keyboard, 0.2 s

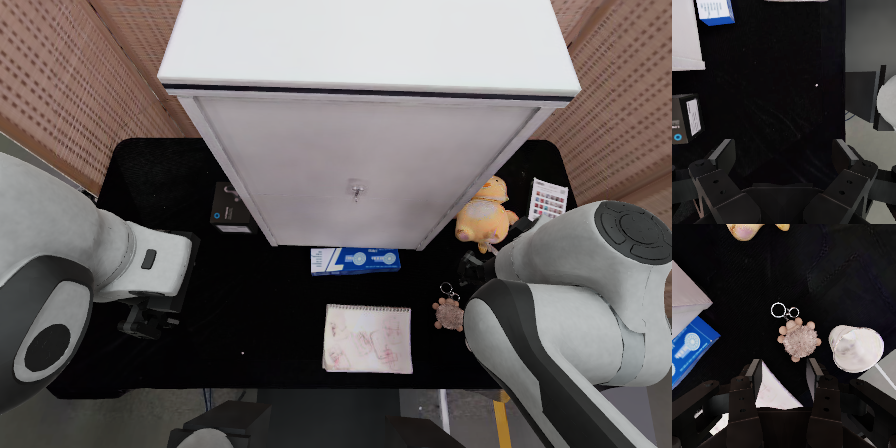R 276 587 100, 0 100 1, 74 1 -68, 40. L -248 495 80, 1 100 -4, -8 -4 -100, 85. Camera 797, 1 93 37, 100 -1 0

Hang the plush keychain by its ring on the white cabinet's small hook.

R> d3 f19 w7 q8
